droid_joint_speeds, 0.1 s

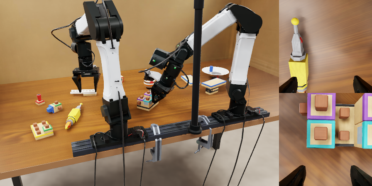R joints 63 88 48 -27 12 19, 177 30 62, 35 24 -91, 64 -76 5, 51. L joints 13 97 73 -71 -3 30, 270 314 109, -9 1 -100, -32 -95 2, 63. Camera -722 420 517, 87 -30 -40, -33 -95 -1

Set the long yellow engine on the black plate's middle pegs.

[0.02, -0.02, -0.01, 0.01, 0.02, 0.01, 0.46, 0.33, -0.15, -0.25, 0.18, 0.03, 0.38, 0.33]
